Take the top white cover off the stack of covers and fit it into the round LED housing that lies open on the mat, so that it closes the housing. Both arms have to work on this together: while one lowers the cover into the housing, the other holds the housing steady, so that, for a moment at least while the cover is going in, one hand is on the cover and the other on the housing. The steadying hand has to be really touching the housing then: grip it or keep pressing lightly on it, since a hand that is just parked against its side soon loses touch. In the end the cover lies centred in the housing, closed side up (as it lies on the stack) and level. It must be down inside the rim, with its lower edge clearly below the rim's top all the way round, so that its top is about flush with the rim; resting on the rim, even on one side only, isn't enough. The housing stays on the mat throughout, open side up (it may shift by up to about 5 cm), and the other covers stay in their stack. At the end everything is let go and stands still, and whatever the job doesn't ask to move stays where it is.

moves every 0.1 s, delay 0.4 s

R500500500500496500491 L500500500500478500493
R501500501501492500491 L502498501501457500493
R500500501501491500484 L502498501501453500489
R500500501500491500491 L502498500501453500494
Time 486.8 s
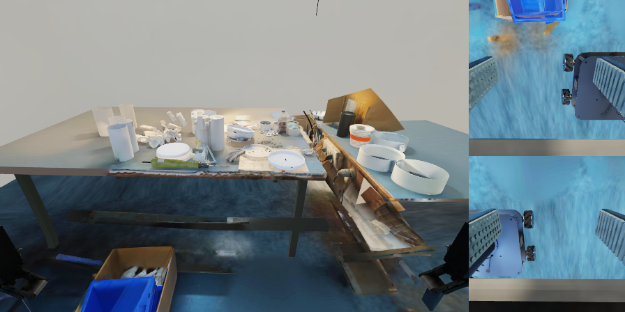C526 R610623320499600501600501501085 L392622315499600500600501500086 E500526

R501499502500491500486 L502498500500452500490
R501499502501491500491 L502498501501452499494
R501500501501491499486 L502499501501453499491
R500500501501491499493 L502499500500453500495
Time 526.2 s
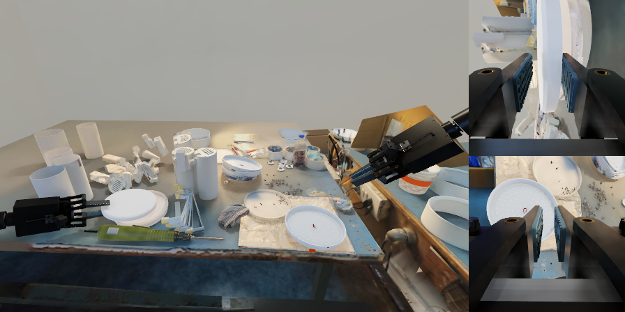C526 R580582377445576534517470594011 L397617393583522551481597488025 E500526

L500499500500500500485
hold
hold
hold
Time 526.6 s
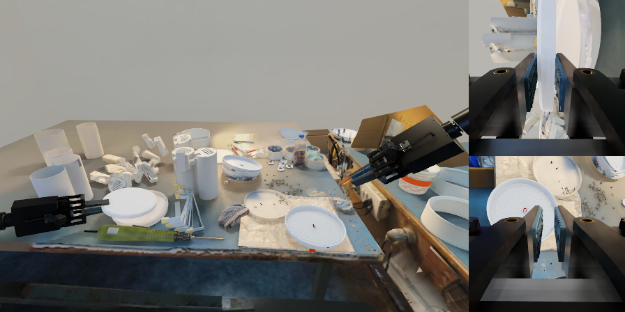C526 R580582377445576534517470594011 L397615393584520551483598490015 E500526

hold
L500492500
L500483500
L506467492
L511454484500502500490
L512458480501503500490
L514467479501503501490
L515471479500503500490
L514471478500503500490
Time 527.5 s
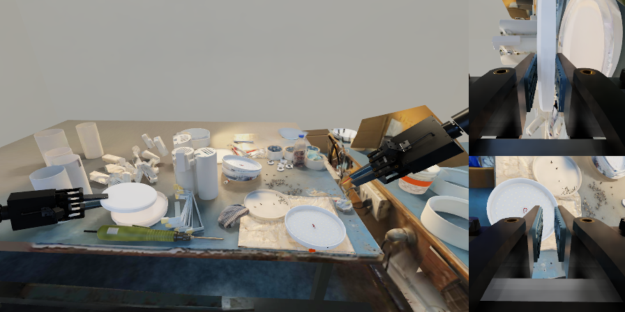C526 R580582377445576534517470594011 L401603390585519549484598489015 E500526

L515472478500503500490
L515474478501503501490
L515476478501503500490
L515476477500503500490
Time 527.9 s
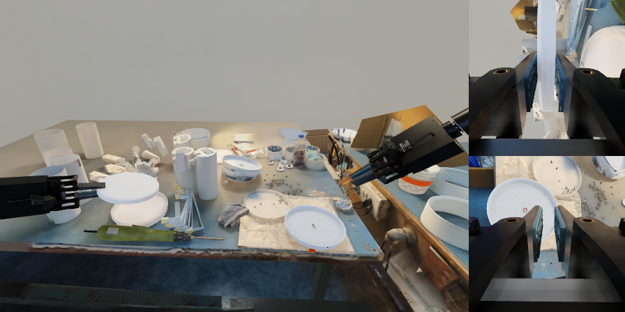C526 R580582377445576534517470594011 L406591382587519546483598490015 E500526

L516476477500503500490
L515476478501503500490
L508486488
L501497498
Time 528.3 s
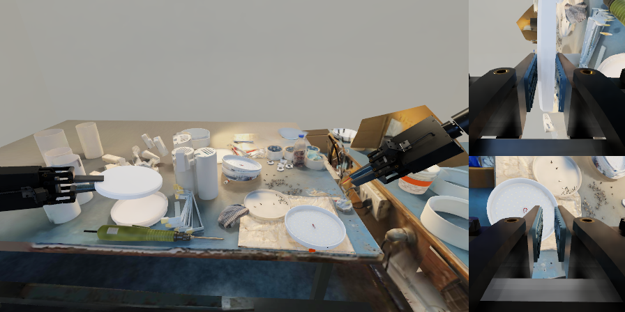C526 R580582377445576534517470594011 L414579372589519542483598491015 E500526

hold
hold
hold
hold
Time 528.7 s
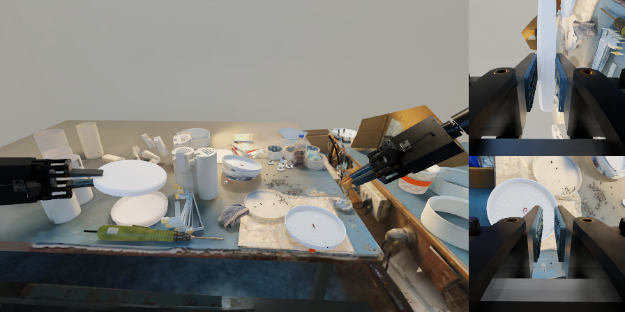C526 R580582377445576534517470594011 L418572365590519539483598493015 E500526

hold
hold
R500520507
R502566517
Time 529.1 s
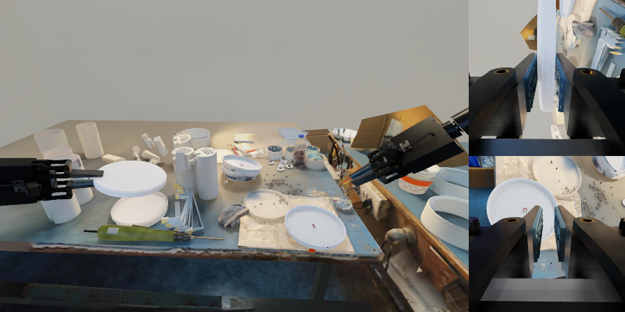C526 R580582377445576534517470594011 L418573365590519539482598493015 E500526

R506602518
R507588509
R504541502
R500509500
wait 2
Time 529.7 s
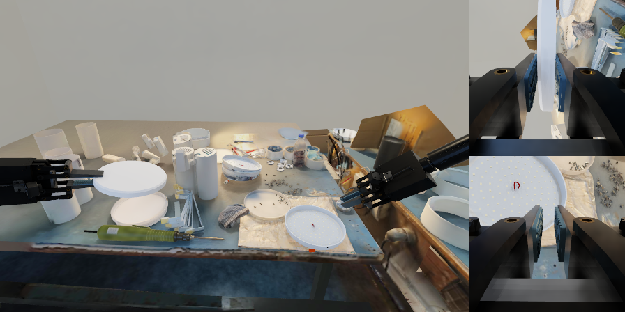C526 R581610383444576534517470594011 L418573365590519539482598493015 E500526

hold
L503501502
L511505508499501501490
L523510516
L536515522499502501490
L547519526499502502490
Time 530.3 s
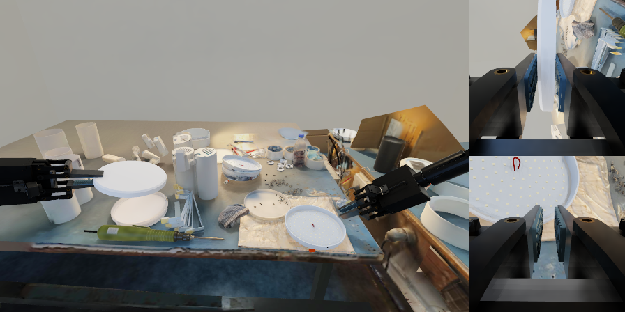C526 R581617383445576534517471594011 L418573366590519539482598493015 E500526

L559523528499503502490
L570526527499503502490
L580528524500503502490
L588529518500504501490
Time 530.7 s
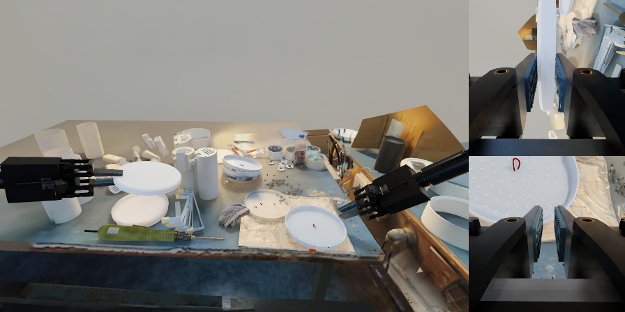C526 R581617383445576534517471594011 L429577374590521538481598491015 E500526

L594529510499505501490
L597527503500504500490
L598524496500504500490
L596522488500504499490
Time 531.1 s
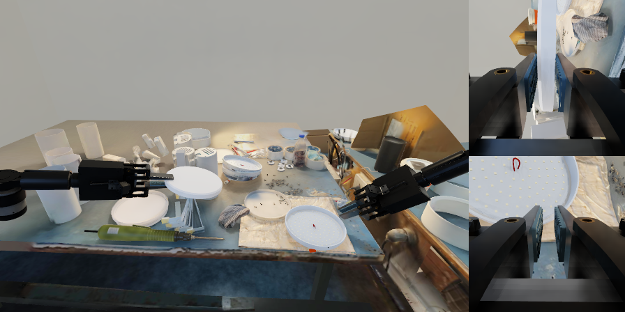C526 R582617383445576534517471594011 L464590386591524533478597491015 E500526

L591517482501504499490
L582513477500503499490
L571510476500502498490
L558506478500502498490
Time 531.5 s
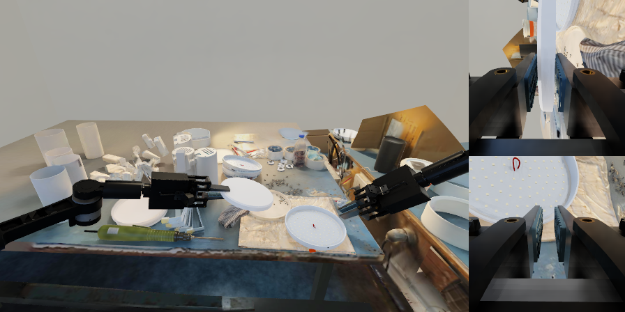C526 R582617383445576534517471594011 L499600386593524529477597493015 E500526

L542503483
L524501489
L509500496
L502500499
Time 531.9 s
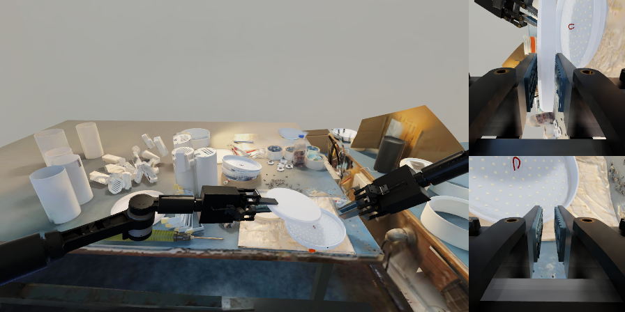C526 R582617383445576534517471594011 L534606377594522526479598494015 E500526

hold
hold
hold
R501501499
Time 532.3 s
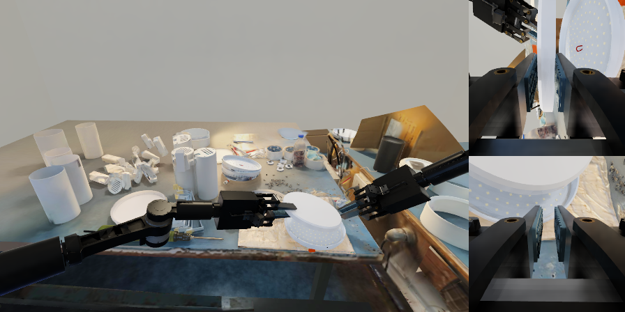C526 R582617383445576534517471594011 L540605374594521525480598494015 E500526

R501502499
R500502499
R500502499
R500502500
R500503500
R500503499
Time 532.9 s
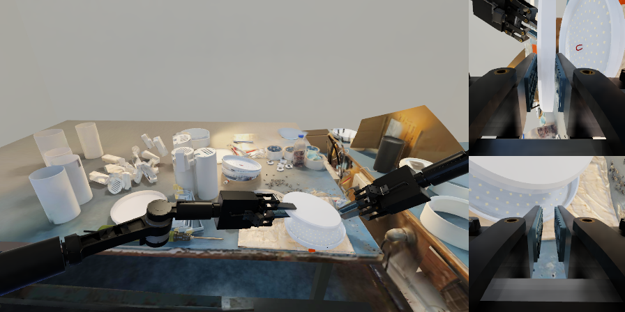C526 R582617383445576534517470594011 L540605374594521525480598494015 E500526

R500502499
R501502499
hold
R500502500
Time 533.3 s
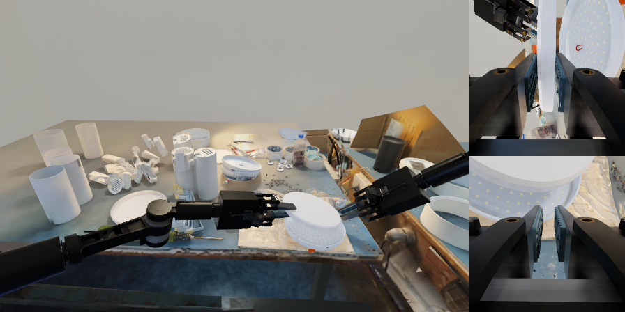C526 R582618383445576534517470594011 L540605374594521525480598494015 E500526

R500502500
R500502500
hold
R500502500
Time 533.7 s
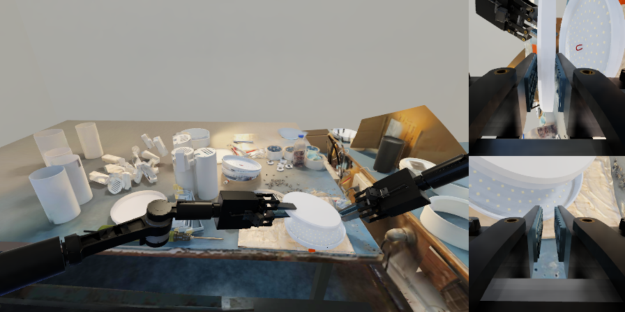C526 R582619383445576534517470594011 L540605374594521525480598494015 E500526

R500502500
R500502500
R500503500
R500503500
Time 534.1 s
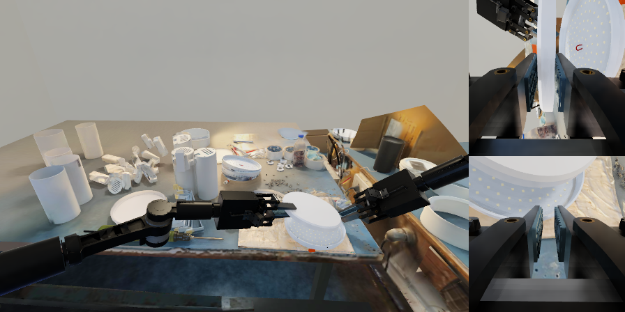C526 R582619383445576534517470594011 L540605374594521525480598494015 E500526

R500503500
R500500500
R500500500
hold
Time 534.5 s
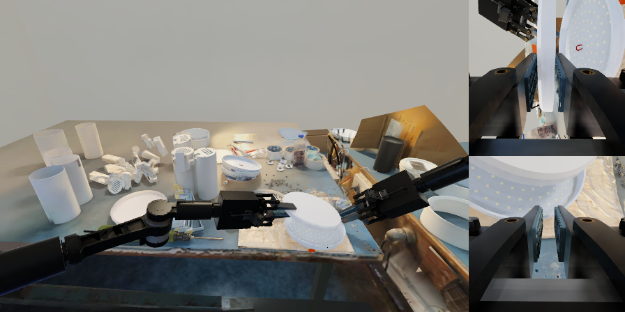C526 R582620383444576534518470594011 L540605374594521525480598494015 E500526

hold
hold
R500502500
hold
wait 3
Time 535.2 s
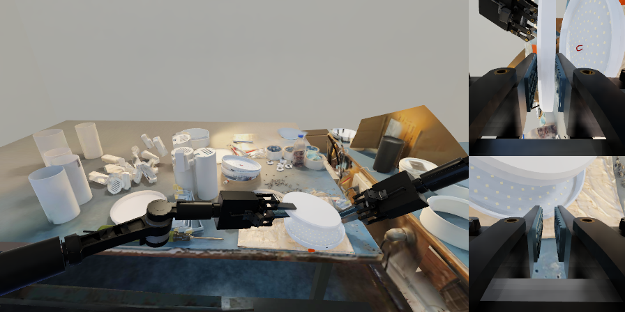C526 R582620383444576534518470594011 L540605374594521525480598494015 E500526

R500500500 L497505498501503499490
R500499500 L494510496501505498490
L496507497499503498490
L500507500
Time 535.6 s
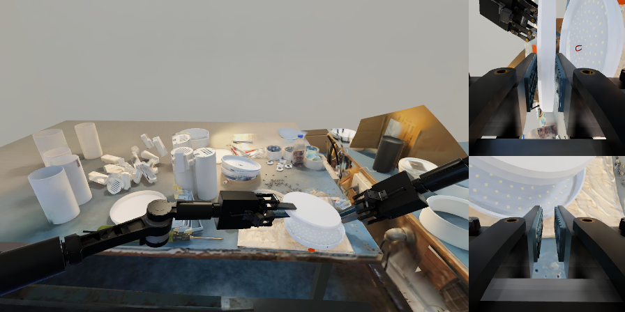C526 R582621383444575535518470594011 L540605374594521525480598494015 E500526

L503511500
L505513500
L506512501
L506510501
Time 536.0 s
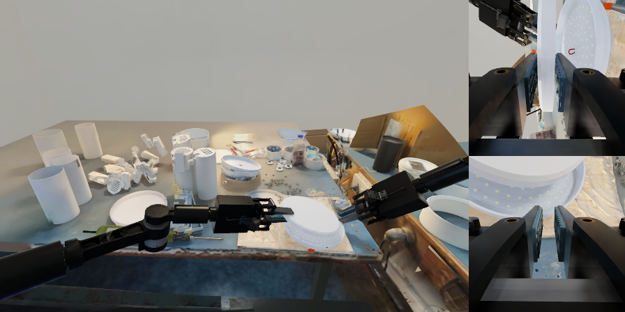C526 R582621383444576535518470594011 L538609374596520521481598496015 E500526

L506508501
L506506501
L506505501
L505503501
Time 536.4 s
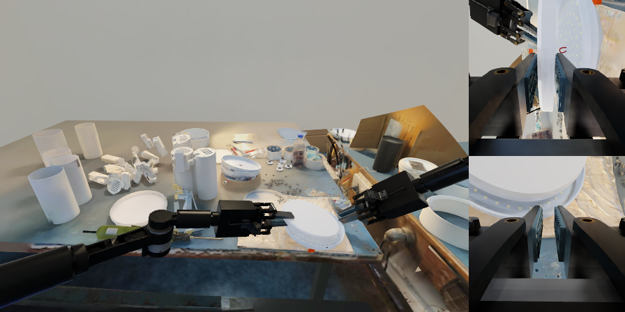C526 R582620383444576535518470594011 L540614374596520521481598496015 E500526

L504502501
L503501500
hold
L501500500500500500514
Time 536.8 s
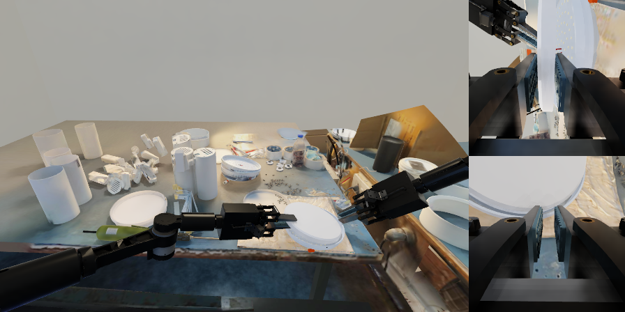C526 R582620383444576534518470594011 L543616375596520521481598495015 E500526

L500500500500500500507
L500500500500500500506
hold
hold
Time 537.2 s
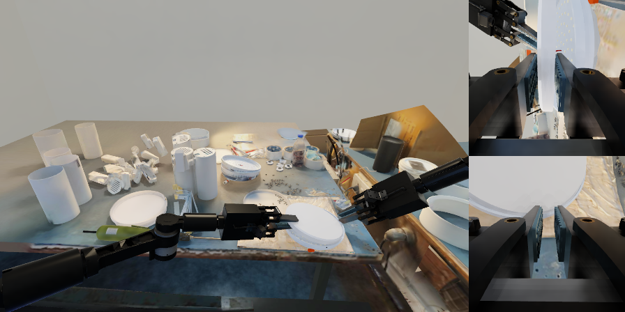C526 R582621383444576534518470594011 L543617375596519521481598495015 E500526

hold
L501500500498500507500
L502500500497500513500
L502498501499501515507
L502498501498501516507
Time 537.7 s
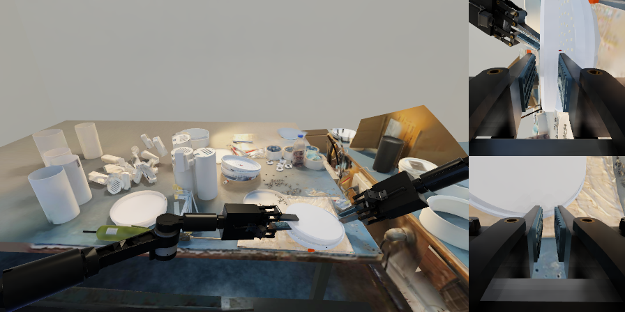C526 R582621383444576534518470594011 L543617375596519521481598495020 E500526

L502499501497501516510
L503499501498501515507
L503499500497500515508
L504499499497500515506
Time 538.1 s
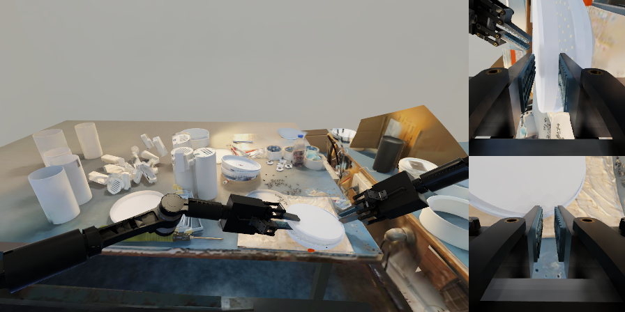C526 R582621383444576534518470594011 L544617375590540519462592488024 E500526

L504499500497501515508
L504500499496501515506
L501498497498501509505
L499496496
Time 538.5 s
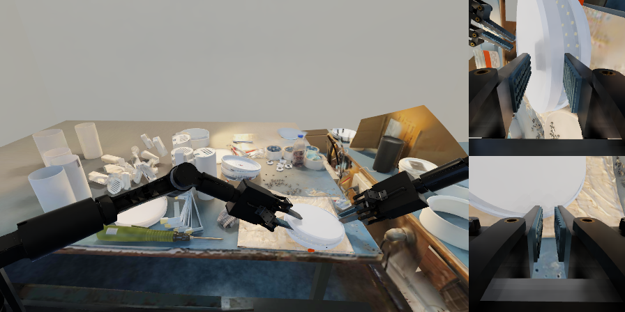C526 R582621383444576534518470594011 L544617375580558517445582484031 E500526

L495496499
L494496499
L497497500
L497498500
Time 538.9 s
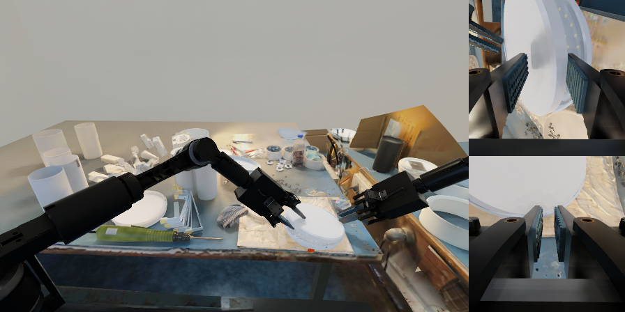C526 R582621383444576534518470594011 L545616375570570513432571482036 E500526

L496498499
L496497499
L497497499
L497498500
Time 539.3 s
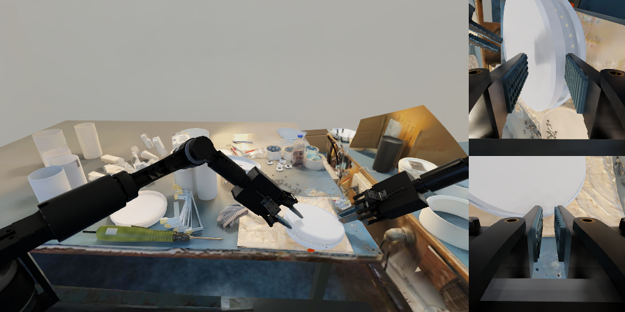C526 R582621383444576534518470594011 L543615375570570513432571482036 E500526

L497498500
L497498500
L497498500
L498498500
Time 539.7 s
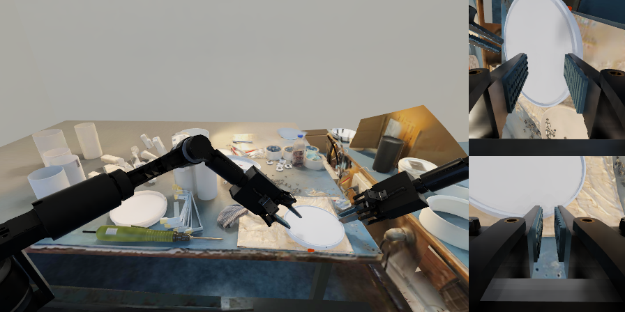C526 R582621383444576534518470594011 L542614374570570513432571482036 E500526

L498498500
L498499500
L498499499
L498499499
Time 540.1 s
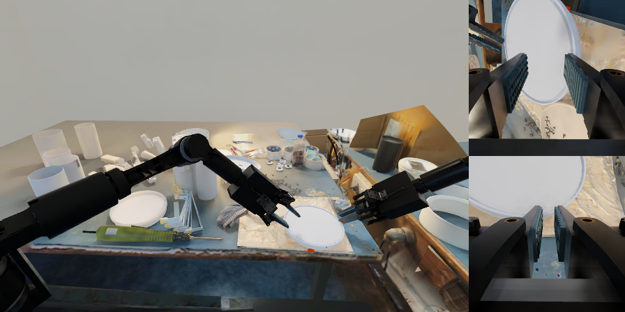C526 R582621383444576534518470594011 L541614374570570513432571482036 E500526

L498499500
L498498500
L498498500
L498499500
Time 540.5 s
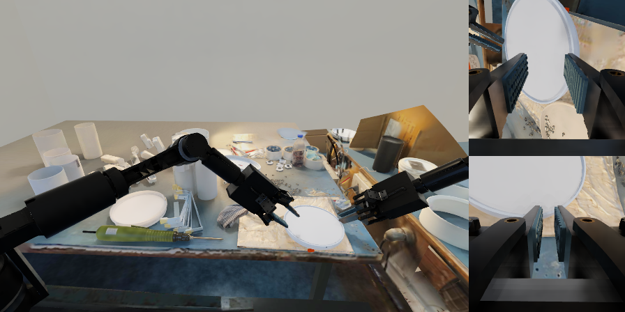C526 R582621383444576534518470594011 L540613373570570513432571482036 E500526

L498499499
L498498500
L499499500
hold
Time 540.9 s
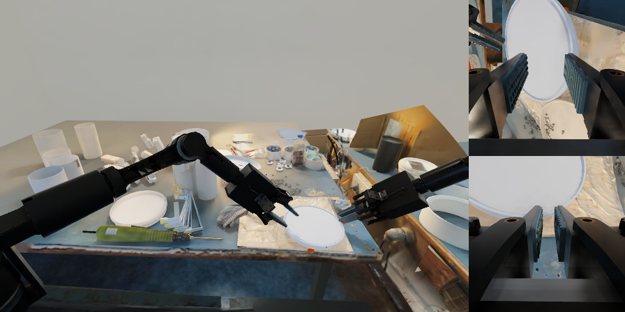C526 R582621383444576534518470594011 L539613374570570513432571482036 E500526

hold
hold
hold
L501500500
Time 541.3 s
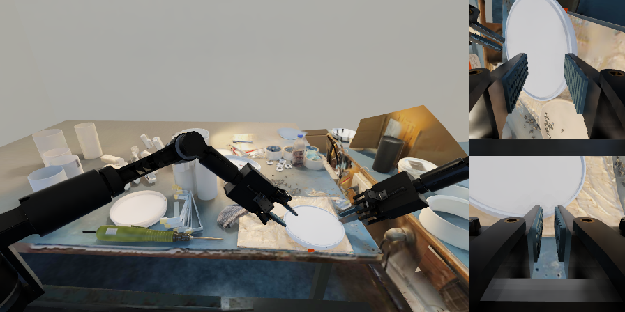C526 R582621383444576534518470594011 L539612373570570513432571482036 E500526

L502501501
L502501501
L503501500
L503501500
L502501501
L502501501
L502501501
L502501500
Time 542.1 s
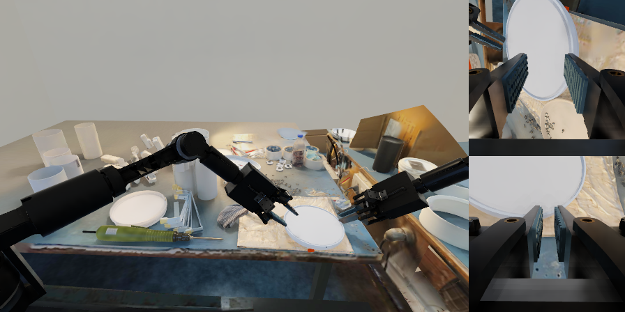C526 R582621383444576534518470594011 L539612374570570514432571481036 E500526

L502501500
L503501501
R500501500 L503501501
L502501500
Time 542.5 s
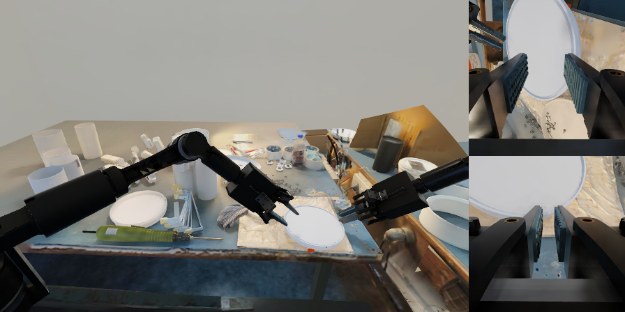C526 R582621383444576534518470594011 L540612374570570514432571482036 E500526

L502501500
L502501501
L502501501
L503501500
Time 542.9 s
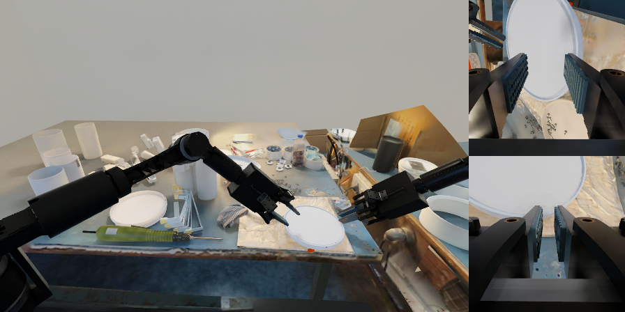C526 R582621383444576534518470594011 L541613375570570514432571482036 E500526

L503500500
L502501501
L502501501
L502501500
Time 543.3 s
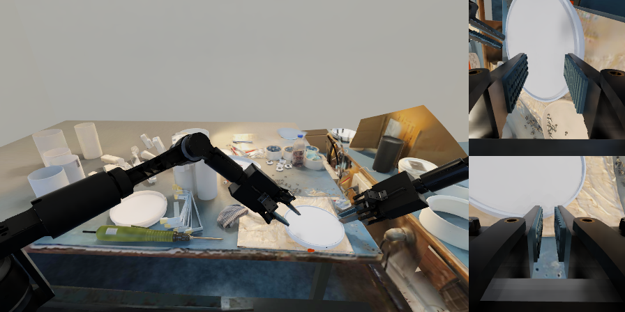C526 R582621383444576534518470594011 L542613375570570514432571482036 E500526

L503501500
L503501501
L502501500
L502501500
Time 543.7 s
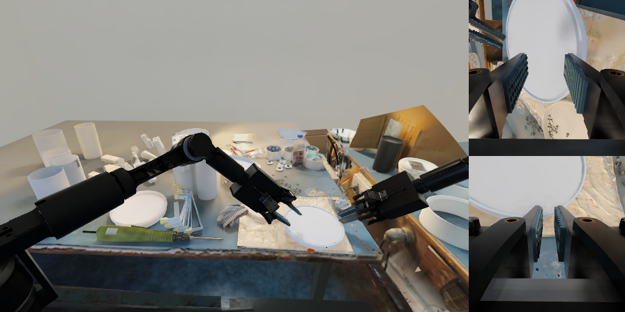C526 R582621383444576534518470594011 L542614376570571514432571482036 E500526

L502501500
L502502500
L502502500
L502501501
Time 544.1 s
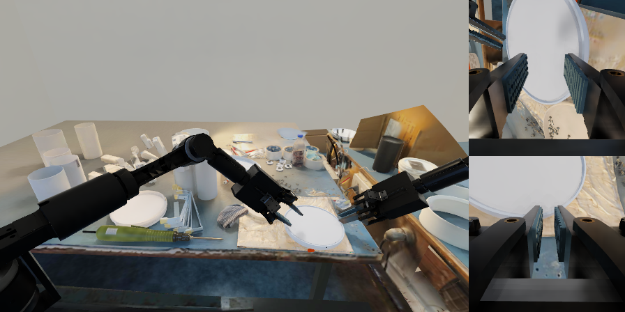C526 R582621383444576534518470594011 L543614376569571514432571482036 E500526

L502501500
L503502500
L503501500
L502501500
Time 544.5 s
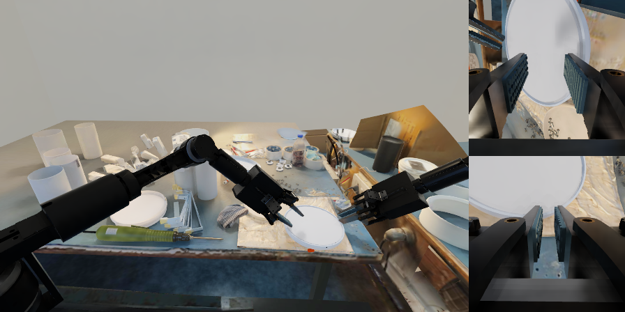C526 R582621383444576534518470594011 L544615376569571514432571482036 E500526

L502501500
L502502501
L502502500
L502501500
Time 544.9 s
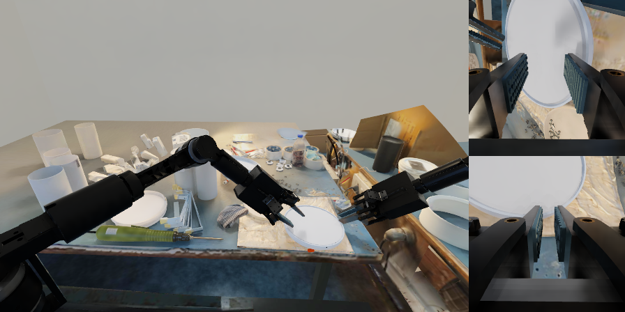C526 R582621383444576534518470594011 L545615376569571514432571482036 E500526

L502501500
L502502500
L501502500
L501502500
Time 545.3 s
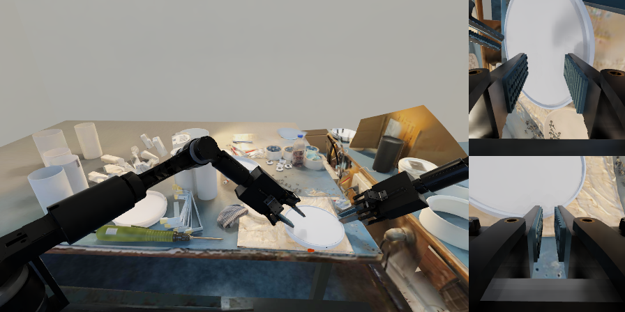C526 R582621383444576534518470594011 L546616377569571514432571482036 E500526

L502502500
L502502500
L501502500
L500502500
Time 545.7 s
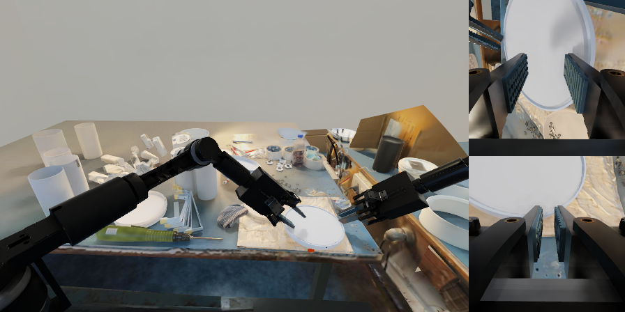C526 R582621383444576534518470594011 L546617377569571514432571482036 E500526

L500502499
hold
L500500500
hold
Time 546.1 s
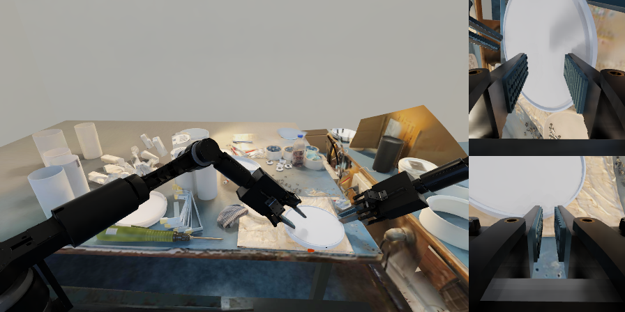C526 R582621383444576534518470594011 L547617377570570514432571481036 E500526

hold
hold
R501494500 L499494499
R502488499 L498488499
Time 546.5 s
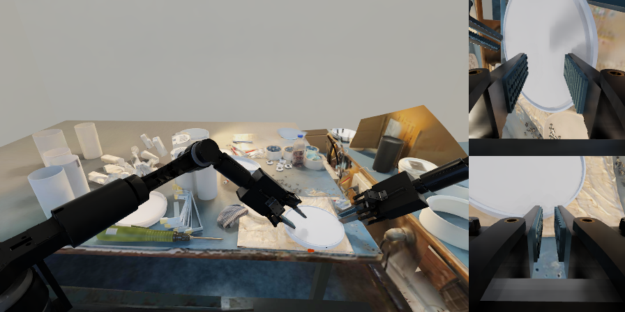C526 R582621383444576534518470594011 L547617377570570514432571482036 E500526

R508477496500500500515 L492478498500500500508
R513469494500500500515 L487470497500500500508
R519465492500500500530 L481465497500500500515
R523463491500500500522 L478464496500500500511
R519472493501500500529 L481473497501500500514
R513481494501500500518 L486482498501500500509
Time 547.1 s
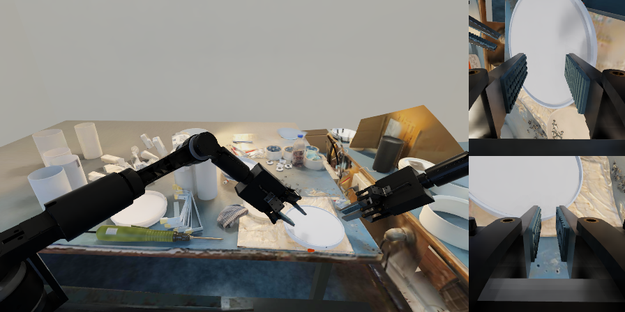C526 R583615381444576533516471594019 L545612375569571513432571482039 E500526

R507491497500501500512 L492490500500500500507
R502497500 L498497500
hold
hold
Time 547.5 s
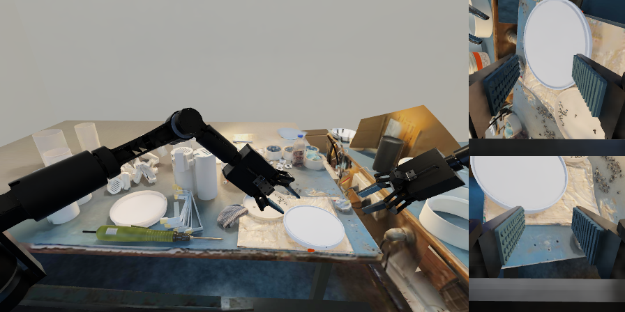C526 R592602378445576534517470594051 L537599374570571514432571482054 E500526

hold
hold
hold
hold
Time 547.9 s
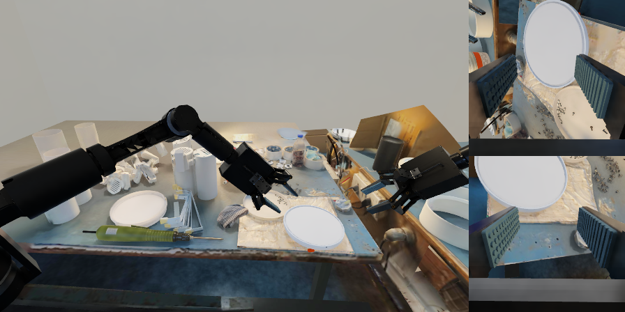C526 R592601378445576534517470594057 L536598373569571513432571482056 E500526

hold
hold
hold
hold
